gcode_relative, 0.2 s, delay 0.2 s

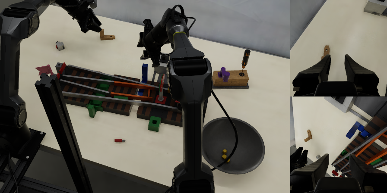R 408 28 164, 14 51 -85, -75 -51 -43, 41. L 525 277 104, 34 -54 -77, -86 -51 -2, 29. Camera -360 -317 960, 57 25 -78, 40 -92 0

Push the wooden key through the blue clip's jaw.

T1 G91 G1 X3.4 Y-1.2 Z-15.0 A-1.0 B4.3 C-4.1 S40.7
T2 G91 G1 X7.4 Y5.5 Z-9.4 A-0.1 B0.1 C1.3 S29.2
